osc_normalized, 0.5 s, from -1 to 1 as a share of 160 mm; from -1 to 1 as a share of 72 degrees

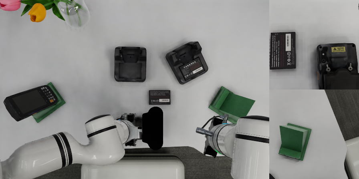R 245 -189 199, -3 -8 -100, -95 31 0, 0. L 260 -3 40, -1 -18 -98, -100 3 1, 55. Camera 296 -4 878, 10 -1 -99, -3 -100 0

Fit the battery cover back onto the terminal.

[0.000, 0.000, 0.000, 0.000, 0.000, 0.000, 1.00, 0.000, 0.005, -0.017, 0.083, -0.004, 0.001, 0.55]
